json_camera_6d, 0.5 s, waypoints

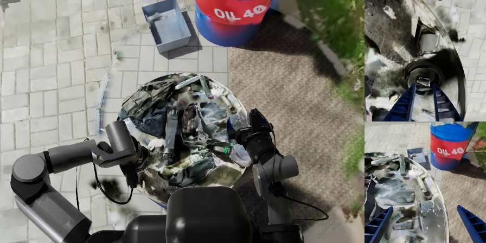R 230 -5 1119, -15 -56 82, 98 -18 7, 102. L -184 155 1170, 1 33 94, -98 17 -5, 27. Camera 1201, -1 -32 -95
{"right": {"position": [0.230, -0.005, 1.119], "rotation": [-0.106, -0.811, -0.575, 0.982, -0.175, 0.066], "gripper": 0.102}, "left": {"position": [-0.184, 0.155, 1.170], "rotation": [0.178, 0.927, -0.330, -0.984, 0.171, -0.051], "gripper": 0.027}}

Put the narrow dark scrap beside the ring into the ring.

{"right": {"position": [0.230, -0.005, 1.119], "rotation": [-0.106, -0.811, -0.575, 0.982, -0.175, 0.066], "gripper": 0.102}, "left": {"position": [-0.183, 0.155, 1.172], "rotation": [0.178, 0.929, -0.325, -0.984, 0.171, -0.049], "gripper": 0.021}}
